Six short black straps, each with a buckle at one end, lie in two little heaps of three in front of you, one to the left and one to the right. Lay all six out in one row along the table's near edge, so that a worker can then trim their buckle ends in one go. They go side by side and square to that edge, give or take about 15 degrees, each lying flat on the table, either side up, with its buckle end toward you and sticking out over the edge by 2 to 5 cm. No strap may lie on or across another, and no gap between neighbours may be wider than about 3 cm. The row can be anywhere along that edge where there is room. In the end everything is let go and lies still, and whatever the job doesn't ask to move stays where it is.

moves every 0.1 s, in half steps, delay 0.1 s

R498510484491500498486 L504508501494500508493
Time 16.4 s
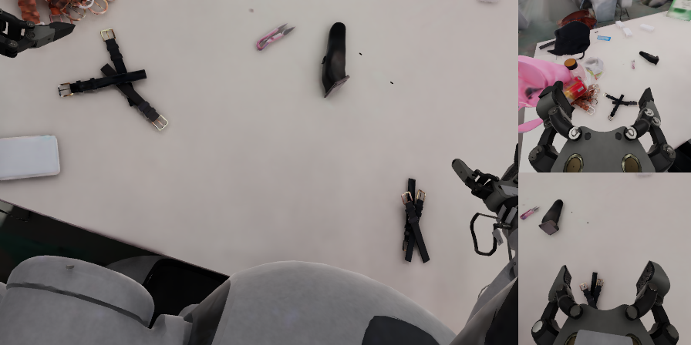C571 R665680302501557582600502496121e625673190 L472642339562526574576503435121e459664230

R494518471483498498486 L511516501488502516493
R492528455472496497476 L517524502483504523488e437464490
R491534444468496496484 L519530503479504528492e421450490
R490536440465494495476e553474457 L523538500475506531488
R488536441466494497484e566464453 L525536500475508531492
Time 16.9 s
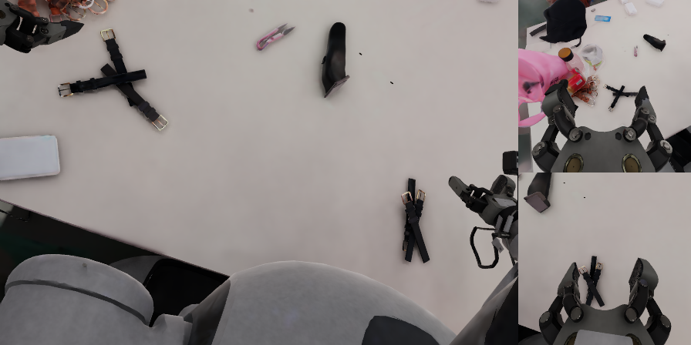C571 R663686292501573569600500498091e628672187 L475648340557546568575506434107e449657230

R491538436463492493476 L523536500475508530487e426434524
R491538436464492495484 L523534502477508529491e420420527
R488536439464492497477e555462475 L520540499475510531488
R490536440464494497485e581440464 L518540499475508530492
R495538435464492495477 L519538503474508528488e445406558
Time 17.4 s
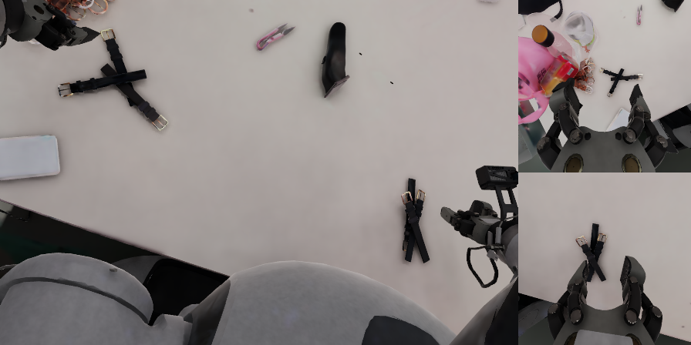C571 R660695278500590543600499503056e642663179 L480657340545572552569509428089e433641238

R495540433462492496484 L522538504474510528491e445386566
R493540434462492498488e586414489 L516544500475510530488
R496538433462490496500e581412499 L516544500474510528492
R499536434464492495500 L519540503474510526488e492306595
R499532442468492498500 L511534503478508525491e526236599
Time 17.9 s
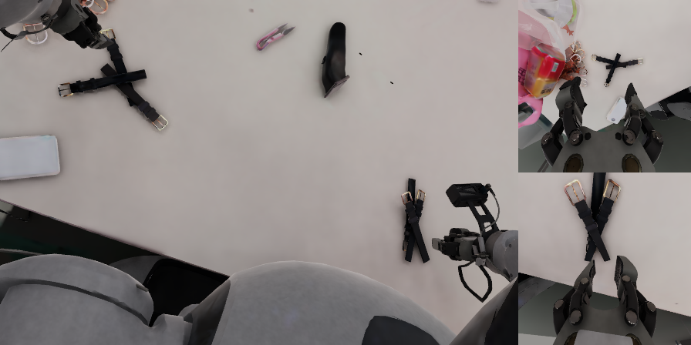C571 R657705262499599513600500510035e660645176 L487667340532590531561506421072e425615255

R500516469481496499500e537448515 L488524501487504522495
R504508482489498499500e530456513 L489522497490502517500
R506502492495464497500 L503528497485504514492
R503502495498438499500 L509528502482506517492
R502500499500438500500e526448512 L509530502482506517495
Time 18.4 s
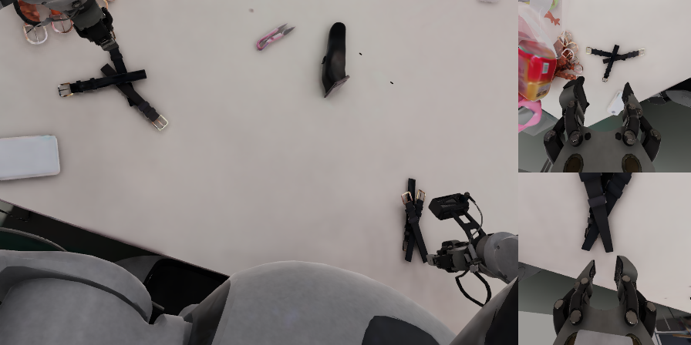C571 R657708256499600500596501528035e668635179 L488672341519597518557504418061e433579272

R502500499500452500500e526446512 L508526500485506512492
R507498496499462496500 L506522500488504509493
R506498498499470498500 L504518501492502508495
R502498499500474500500 L504514501494502508500
R502498499500474500500e510478508 L506512500491504506500
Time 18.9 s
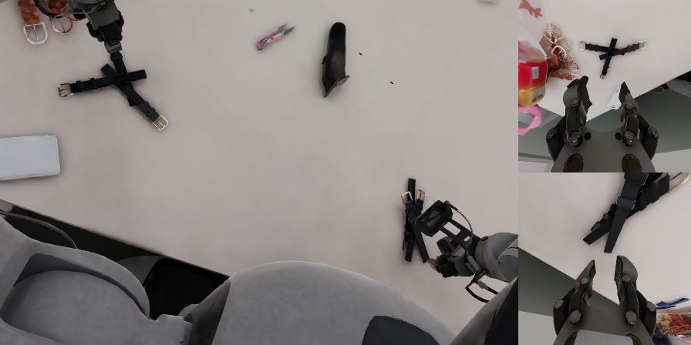C571 R657708255499600500578501562035e672627181 L490678341510599506554500416052e444573283

R502500499500474500500e510476508 L504512501491504506500
R504498499499474498500 L504514501494502508500
R502500501499486498500 L502508499
R501500502500454500500
R500500500500416500500e505484503
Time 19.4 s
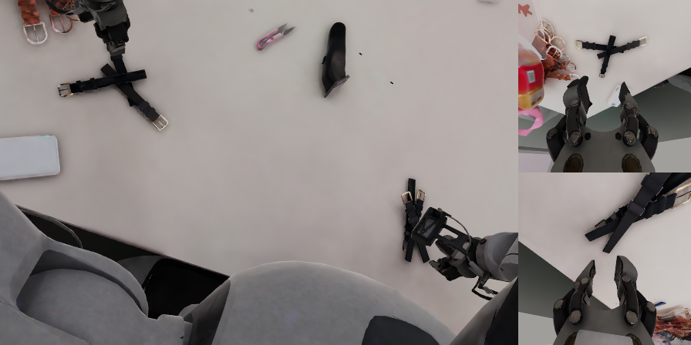C571 R657708255499600500561501579035e674623182 L491680341505600501552498414052e450572288

R501500498500404500500
R501500496509406495500
R505498497505446495500
R507492494494474500500e513448526
R510494506499454498500e512438536
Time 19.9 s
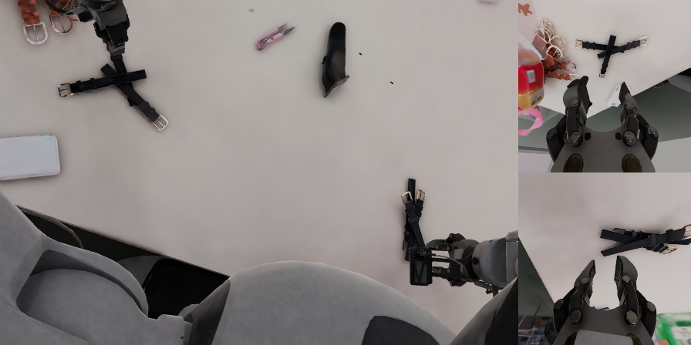C571 R656710253500600503502497600035e676614184 L491680341505600501552498415052e450572288

R509488510494452500500e515410571
R509488504492418500500e513404573
R517486502493384496500e511382586
R535482493492352492500e505354598
R546482477489372489500e502360584
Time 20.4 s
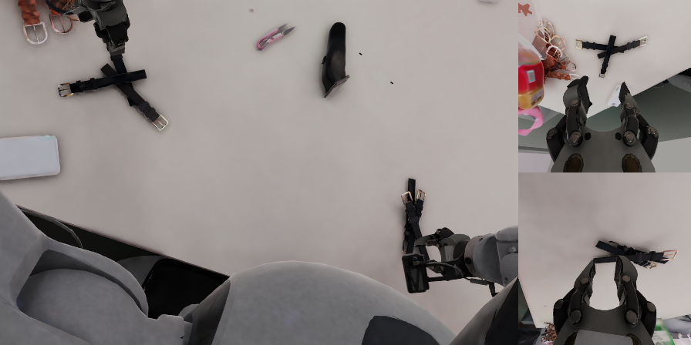C571 R651711258495600506475493597035e677610189 L491680341505600501552498415052e450572288

R554482463484400486500e501370574
R562482454483428482500e497384557
R569480457485454481500e495408535
R558482470490478486500e495442512
R528488495498496494500
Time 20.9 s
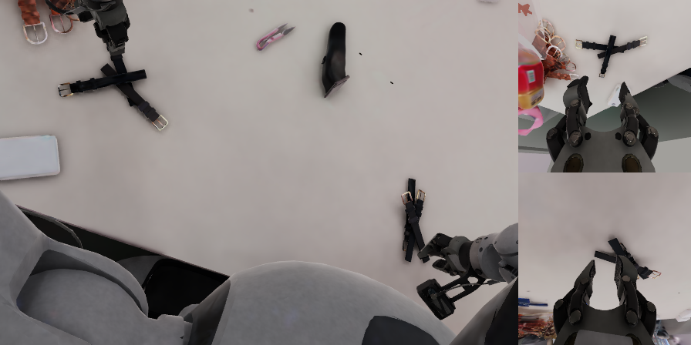C571 R656709254499600500433499574035e678596199 L491680341505600501552498415052e450572288

R505496503
hold
hold
hold
R504500501500492500500 L511520501500506500494
R511498501500486500500 L521540501500510500494
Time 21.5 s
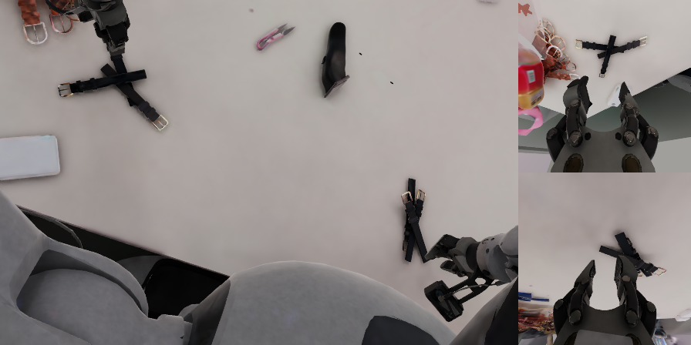C571 R658708254500600500432500573035e677593200 L491680341505600501551498414051e451572288

R511498501499458498500 L526558497501516502491
R506498500499432498500e484442556 L529566499501518504493
R505498497498440499500e483448554 L524556498499514504500
R509498495497440497500 L524556498499514504493
R506498498499436498500 L525556500501514502494
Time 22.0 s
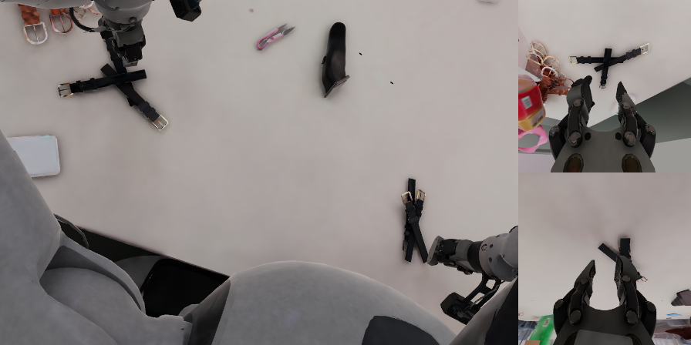C571 R659708255499600500410499543035e675585207 L497692341504600501541499409040e458576295

R503498497499442496500 L524552498501514502500
R503500497499468498500 L512530499501508502500
R499500498498472501500 L512524499501506502500
R501500498499468498500e484478533 L511526503501506502500
R504500499499470498500e479474539 L513526501501508502500
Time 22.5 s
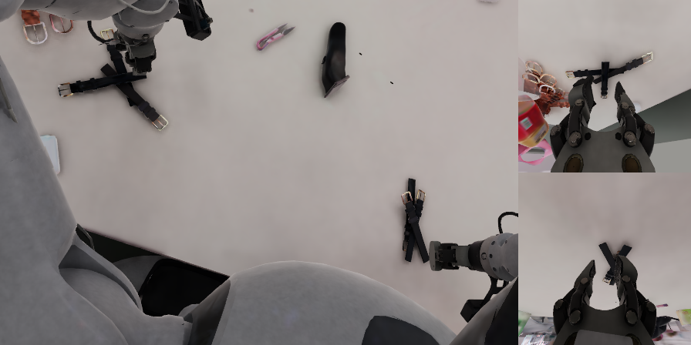C571 R660708255499600500400499502035e673580213 L502702341503600501533500406035e465581300

R501500496498476499500 L508522500500506500500e506518507
R503500497499482498500 L508518500500504500500e503516505
R502500499500484500500 L506514500
R499500498500486500500e477480537 L504512501501504502500
R501500502500486500500e473476545 L504512501
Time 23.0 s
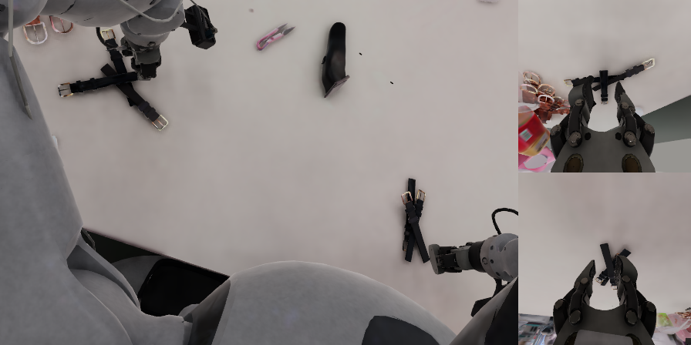C571 R660708255500600500402500480035e669576220 L505708341502600501529500404035e468585302

R503500495498484499500 L506512500502504499500
R503502497499486498500 L504510501
R502500499499494498500e487492520 L502506501
Re488492518
hold
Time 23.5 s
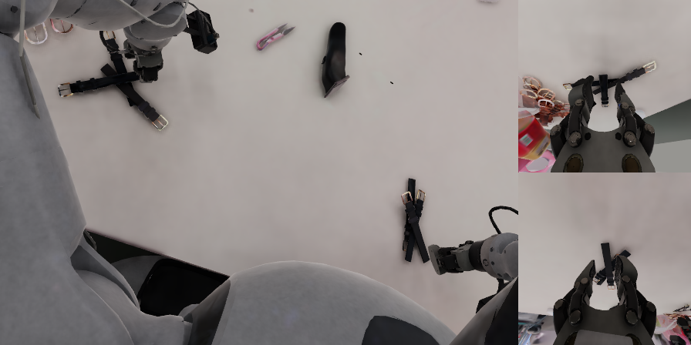C571 R661708255500600500404500471035e665573226 L506710341502600501527501404035e469587303

hold
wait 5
R498526501500486500500 L501518502500498500500
R498550501500472500500 L500534506500496500500
R498552499500480500500e480532563 L499540502
R499542498e473524563 L498538501
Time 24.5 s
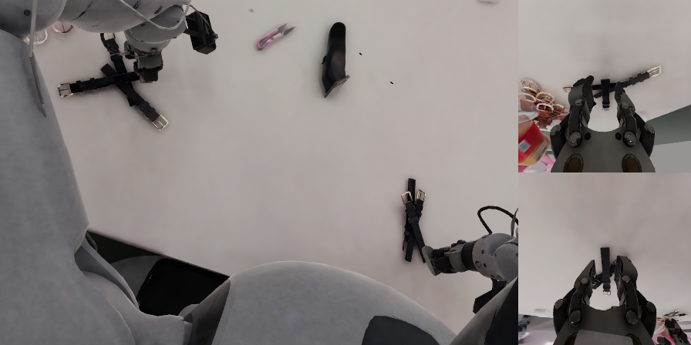C571 R660713256501600500407501462035e665575230 L506713342502600502528501404035e470589304

R505528497 L499528498
R503518497 L499518498e520504505
R502510501e481504528 L500510500e520498505
R501506504e474500534 L496506501
R504504499498500499466 L497500503501500502466
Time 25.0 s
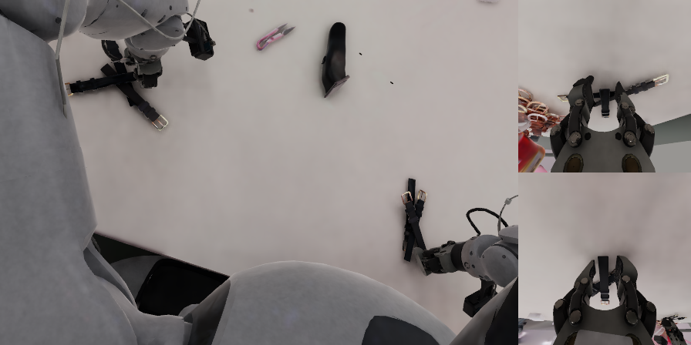C571 R660719256500600501408500460035e660579240 L506719342502600502528501404035e474592305

R504502499498500499466 L500500500498500501466
R502500499500500500478 L499500498498498501478
R500500500500500500484 L498500499500498500483
R500500500500500500484 L499500498500500500483
R500500500500500500484 L499500498500500500483
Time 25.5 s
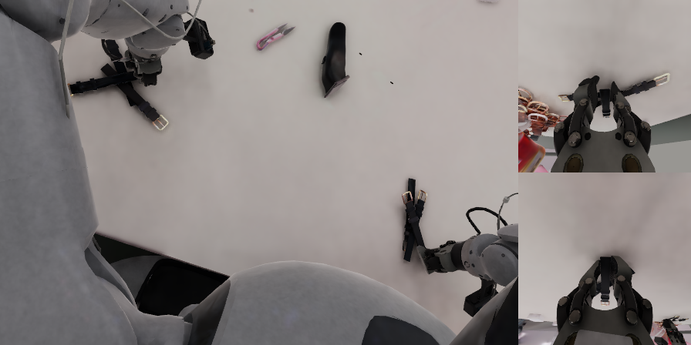C571 R660720256500600500408500460017e658579242 L506720342502600501528501404018e475592306

L498498501
R500498500
R500484500 L498482501
R500468500e474468511 L500468500e501470496
R502430501e458432499 L503436503e491450488
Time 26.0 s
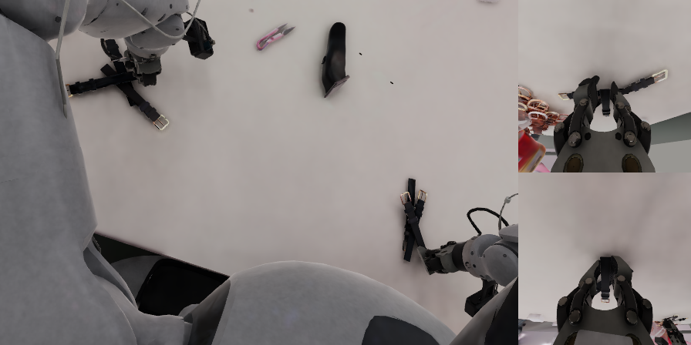C571 R660718255500600500408500461017e657577242 L506718341501600501528501404018e474590305

R505398503 L501412504
R506428509 L503438505
R505472509 L503478503
R502496501
hold
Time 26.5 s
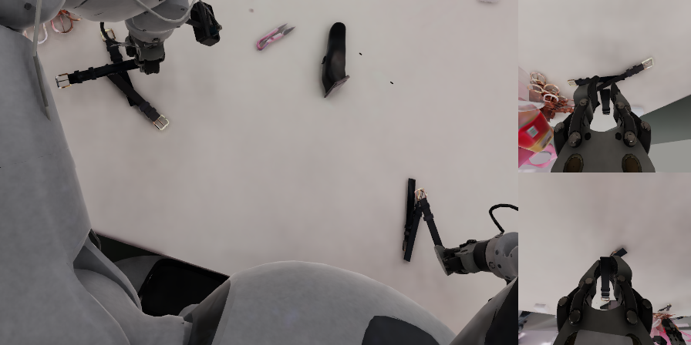C571 R660705255500600500408500460017e651565239 L506706342502600502528501404018e472582303

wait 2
L519498476500490500490
L537496453500480500490
L535496460498488499490
L537496461498488499490
L542496456500482500490
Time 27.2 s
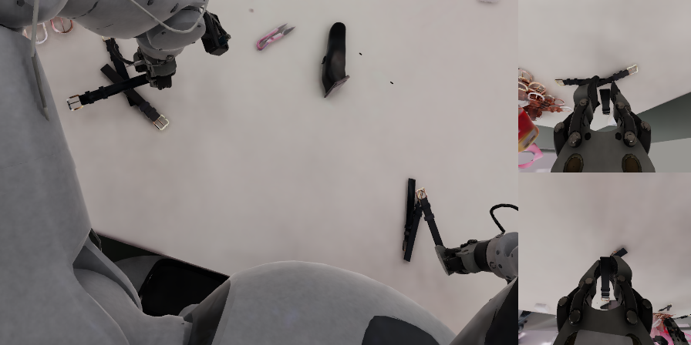C571 R660704255500600500408500460017e651565239 L511705335501600501539501408018e472581303

L554496440500480500490
L537496459500488500490
L539498459499488498490
L543500453500480500490
L554500438498480499490
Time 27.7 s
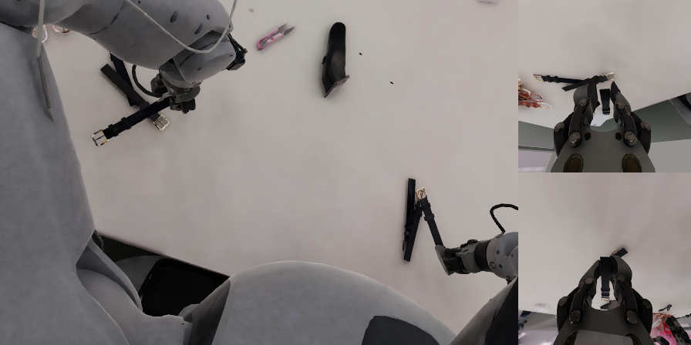C571 R660704255500600500408500460016e651565239 L520705324500600502554502416018e474580303

L536502457498490499490e503514505
L537504459499488498490e505518505
L543504451500480500490
L553504436498480499490
L537504459499490498490
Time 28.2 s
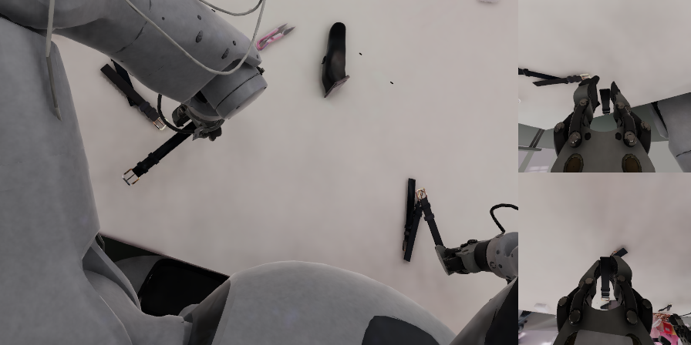C571 R660704255500600500408500460016e651565239 L530705312500600502568502427018e477583305

L537506459499490498490
L543506451500482500490
L553506436498480499490
L534504458498488499490
L534506458498488499490e535508505
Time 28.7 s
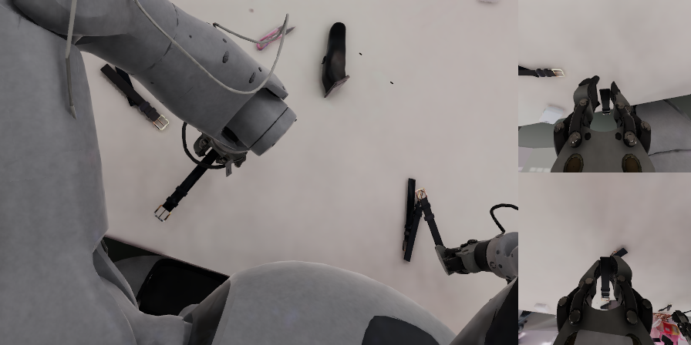C571 R660704255500600500408500460016e651565239 L539706301500600502578502437018e482589306

L541508454500482500490e545514507
L549510441500482500490
L552512439499480498490
L553512434498480499490e540546504
L553512434498480499490e550538501
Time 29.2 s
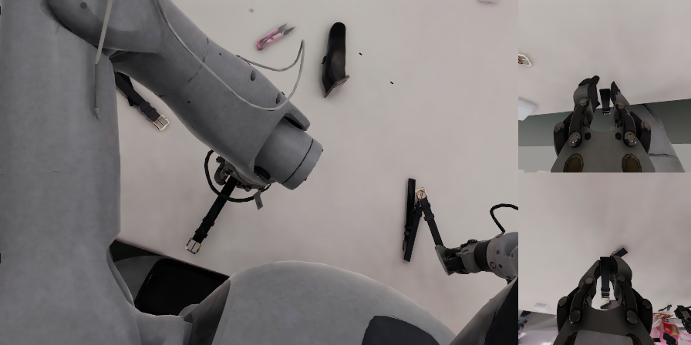C571 R660704255500600500408500460016e651565239 L548708291499600503587502451018e489596308

L551512443499480498490
L550516441498480499490
L549516441498480501490e562524492
L530522465500490500490e554508492
L511532489
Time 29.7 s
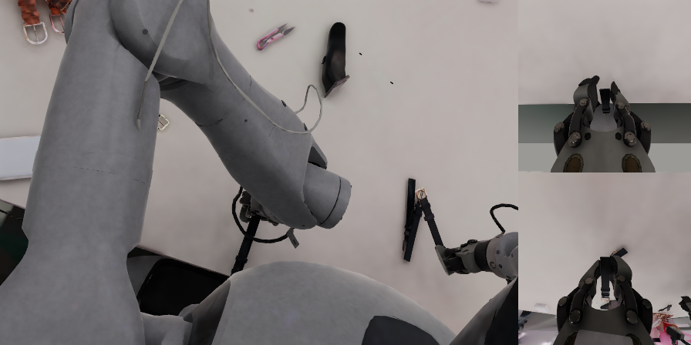C571 R660704255500600500408500460016e651565239 L561712275499600501595501469018e503604307

L497536505
L500536500e535492493
L501528498e541478491
L498516507
L500508506
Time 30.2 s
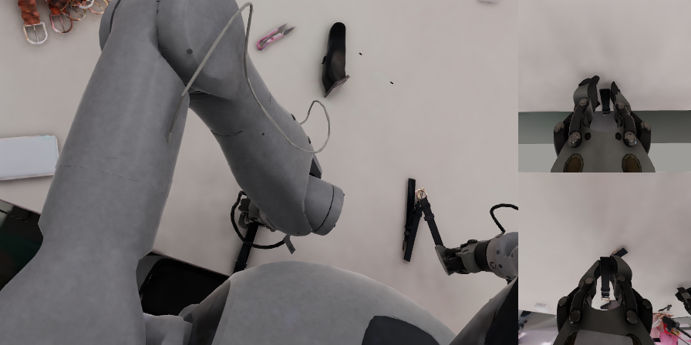C571 R660704255500600500408500460016e651565239 L562720274499600501595501470018e510603305

L503506503e529474492
L502504501500500500514e529474492
L498500509502502501508
L501500504502500499507
hold
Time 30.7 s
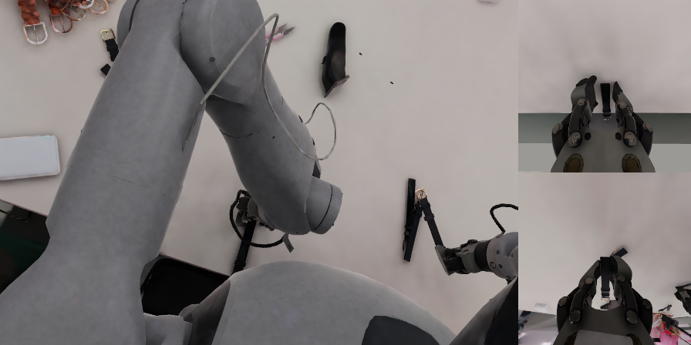C571 R660704255500600500408500460016e651565239 L561721275499600501595501470026e514600304

hold
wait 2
L500498500
L500484500e522458490
L501468502e527438486
L498444509
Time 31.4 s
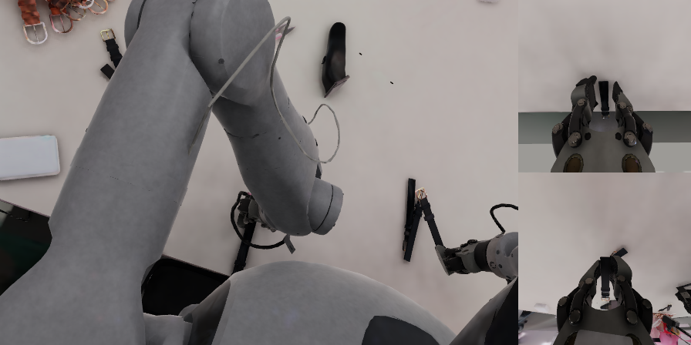C571 R660704255500600500408500460016e651565239 L562720274500600501596500470026e516598304

L500430506
L503452503e501446489
L503482503e508468490
L497498503
hold
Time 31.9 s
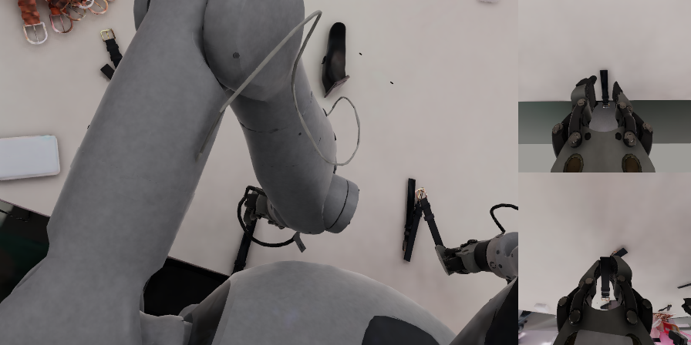C571 R660704255500600500408500460016e651565239 L562709275500600502595501470026e517585301

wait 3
R484498502500516500490 L477496521500488500500
R468498504500530500490 L455494541500476500500
R470498504501522502490 L462494537500480500500
R468500504501518502490 L462494535500482500500e470478504
R464500505500524500490 L454494543500476500500e460476505
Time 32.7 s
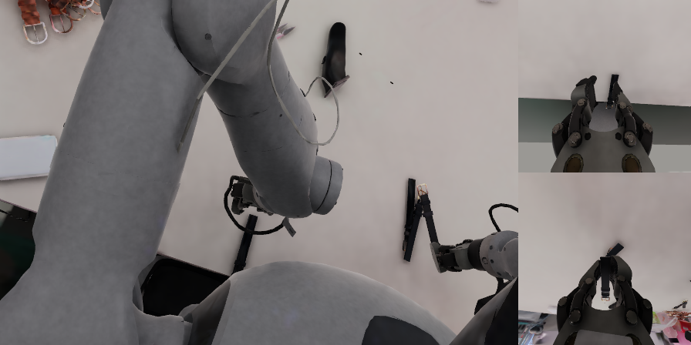C571 R656704256501600500403501475016e651564239 L555708280500600501598501481026e510583303

R454498506501524502490 L441494557502472501500
R469498502501514502490 L464496535502482499500
R470500504500516500490 L465496532500482500500
R464500505498524501490 L455496541500476500500
R455500504499524502490 L447496549501472502500
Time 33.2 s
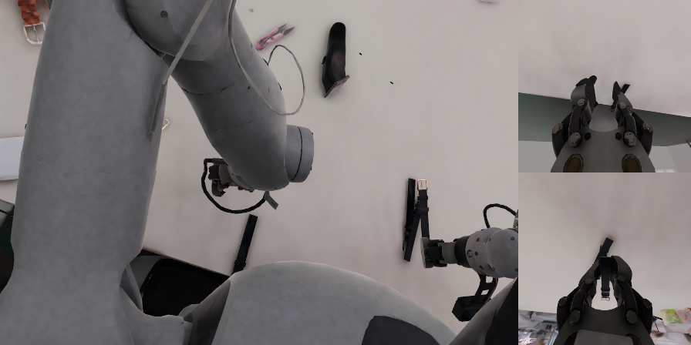C571 R649704257501600500400501495016e651564239 L545707290499600501600501500026e500579304

R455500504501526502490 L448498547500472500500
R452500505501528502490 L447498551500470500500
R458500505501524502490 L454500545500472500500
R456502506501526502490 L454500545502474499500
R452502507500532500490 L449500549500472500500
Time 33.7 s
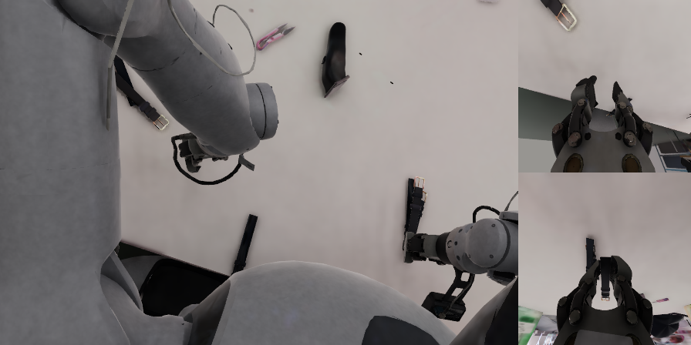C571 R639703258501600500402501519016e653566239 L532707301499600501597501524026e487577304

R458502505501522502490 L459500540500478500500
R458502505501524502490 L459502542502478499500
R453502504500534500490 L452502546500472500500
R461500502501522502490 L464502536501480502500
R461502502499522504490 L468502534502482501500
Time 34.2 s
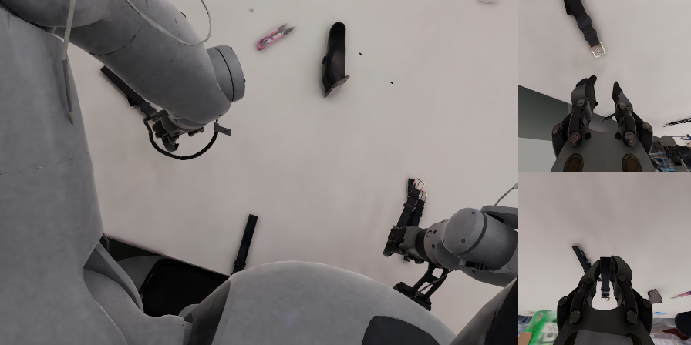C571 R629704260501600500410501544016e655570240 L521707310498600501590501544026e478577303

R458502505499534502490 L461502539500478500500
R446504508501538502490 L451504548500474500500
R448504508500538500490 L452504546502476499500
R447504504500538500490 L456506539502478499500
R450504505501536502490 L462506537500478500500
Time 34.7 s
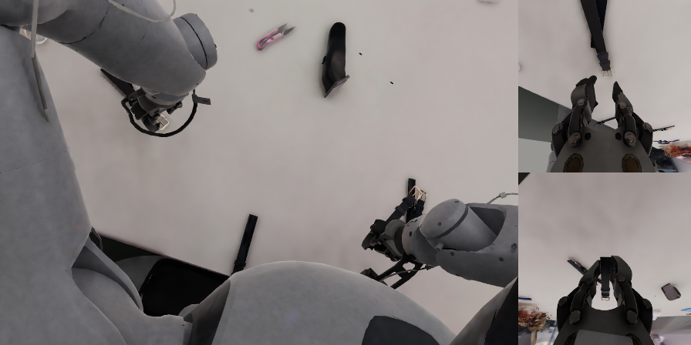C571 R619704261501600500427501568016e656575242 L512708319498600501582501558026e472578302

R450504505501536502490 L466506534500480500500
R453504504500538500490 L467506530500484500500e476514496
R454504506500538500490 L471506522500486500500
R456504506501538502490e497532519 L477506523500486500500
R458504507501536502490e498534517 L480504518500488500500
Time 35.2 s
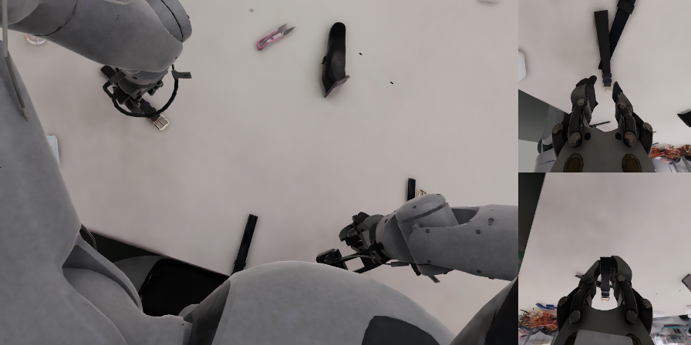C571 R607705263501600500459500591016e653581249 L504709327498600501571501571026e466580301

R458506505499538502490 L481504515500490500500
R458506505498538501490 L484504510500492500500
R460506505500538500490 L488504509
R460504505500538500490 L493504506
R462504504500538500490 L495502503
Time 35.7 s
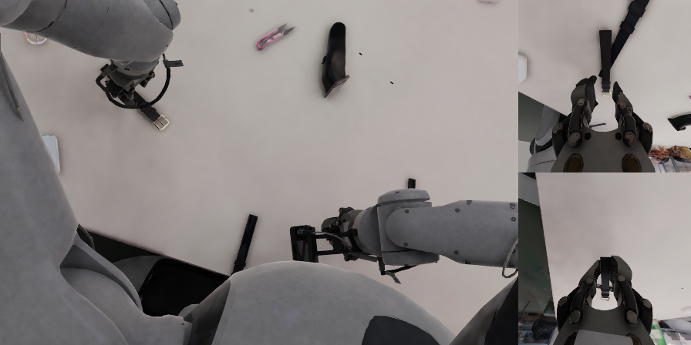C571 R598706264500600500490500600016e651587253 L501710330498600501566501575026e465581300

R464504503501538502490e501540510
R465506501501538502490e502544508
R465506501499540502490
R466504503499540502490
R468504504500538500490
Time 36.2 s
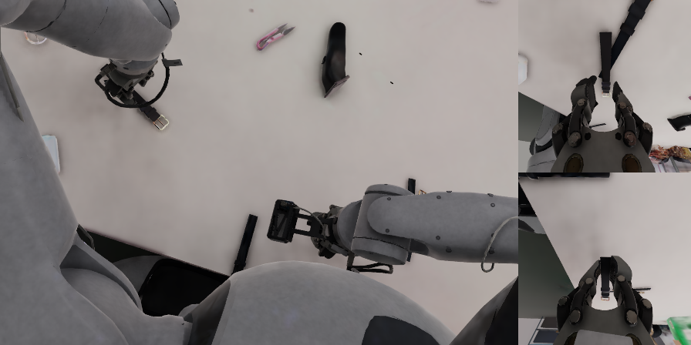C571 R589707266500600500530500595016e650596256 L500710330498600501566501575026e465581300

R469506502498538501490
R469506500499538502490
R471504501501540502490
R471504501500540500490e498544501
R471504501499538502490e500548500
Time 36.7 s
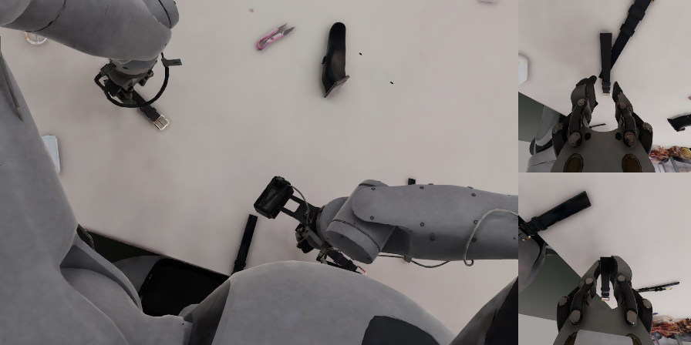C571 R582708268500600501562499578016e648603258 L500710330498600501566501575026e465581300

R470504498499538502490
R475504500499540502490
R475504500499540502490
R478504502501540502490
R478504502501540502490
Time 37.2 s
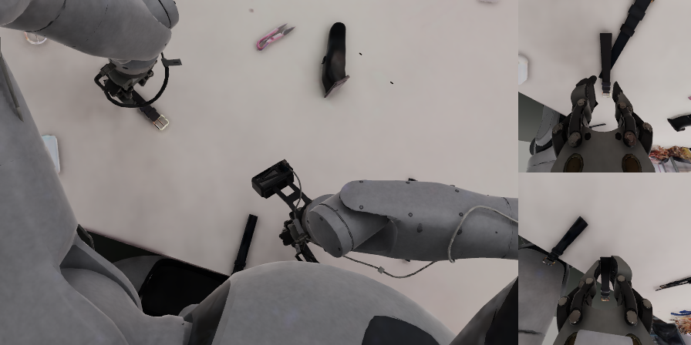C571 R576709269500600501586500551016e647612258 L500710330498600501566501575026e465581300

R480504501499540502490
R482504501499540502490
R492502510503540497490e439408543
R495500512503542495490e447430533
R495500512503544495490e458456522
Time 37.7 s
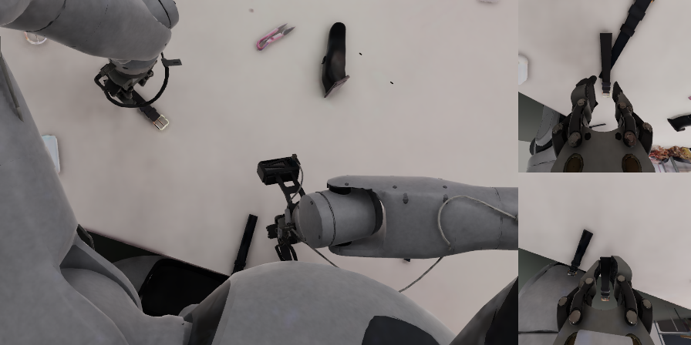C571 R571710268498600499598502518016e641608262 L500710330498600501566501575026e465581300

R494502510503542497490
R493502506501538498490
R490502501500540500490e496508501
R490500503501540502490
R490500501501528502490
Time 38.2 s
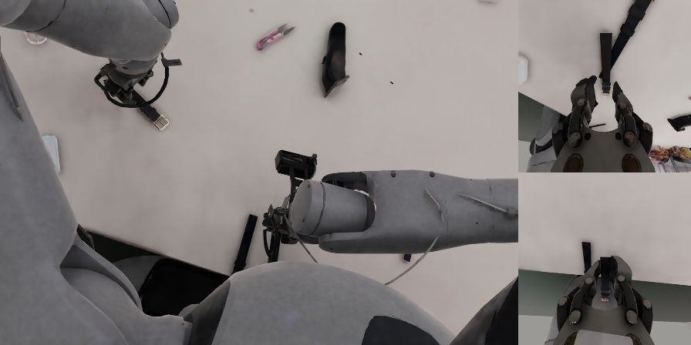C571 R570710270500600500598500480016e637604265 L500710330498600501566501575026e465581300

R492502500501520502490e483484507
R494502502500510500490e480476510
R503500505
hold
hold
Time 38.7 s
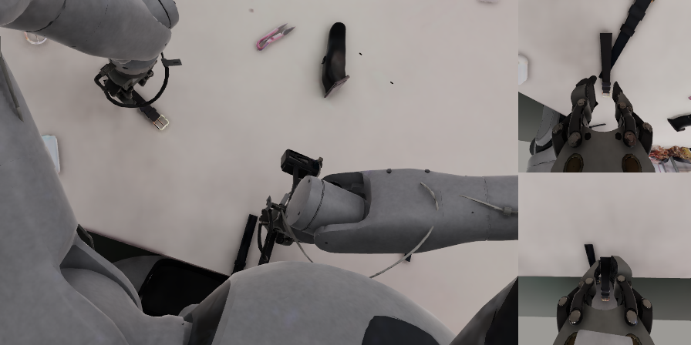C571 R569710270500600500595500469016e635603265 L500710330498600501566501575026e465582301

hold
R504514499 L499520504
R506528498 L498538509
R503536497e477496508 L499542504
R501538496e466488513 L502538499
R504526501 L504526499
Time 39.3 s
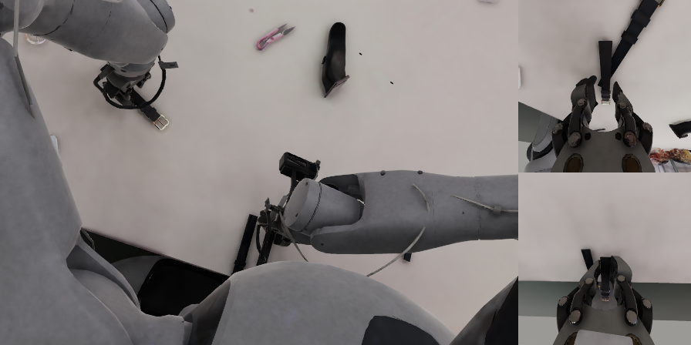C571 R570716270499600500595501468016e633604266 L499717331498600501566501575026e467586302

R502516501 L504516499
R498510501e475480507 L504508501
R497508497e469474508 L504508501
R502502501502500499514 L502504501500502500474
R501500502500500500510 L502500501500502500474
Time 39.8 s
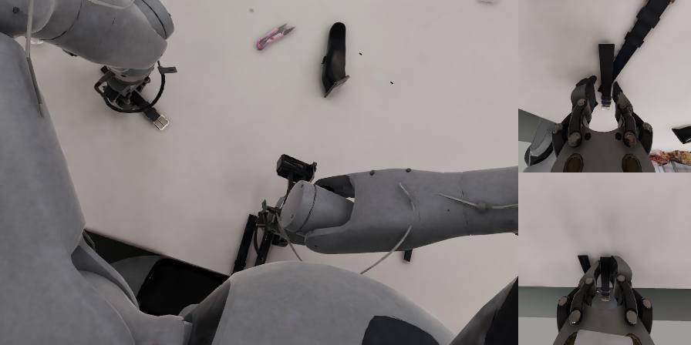C571 R570719270500600501595500468017e627601268 L499720331498600500566501575022e468589303

R499500498500500500508 L502498501500500500484
L504498501500500500484
L504500501500500500484
hold
L500498500
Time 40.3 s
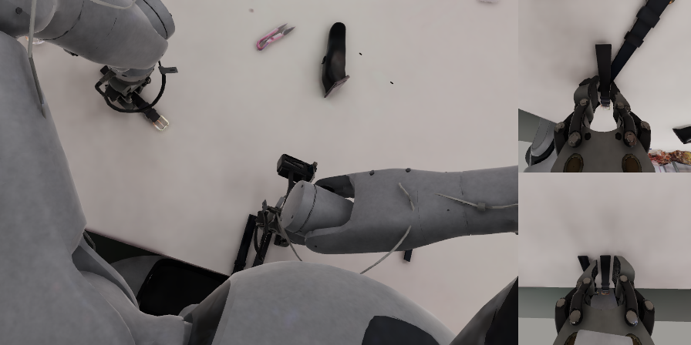C571 R570719270500600501595500468026e626600268 L500720331498600500566501575017e468588303

R500498500
R500484500 L500484500
R500468500e487456499 L500468500e498472494
R499444502e490434494 L501440502e488454485
R502428506 L501420502
R500450506 L503446505
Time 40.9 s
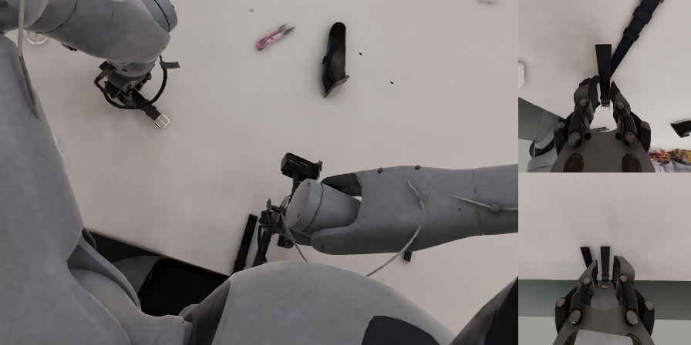C571 R570712270500600500595500468026e625593268 L500712330497600499566502575017e467583302

R500480506 L502480506
hold
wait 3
R515496496500484500508 L516498475500512500490
R531496494500470500508 L534496449500524500490
R532498496500478500506 L530496457500520500490
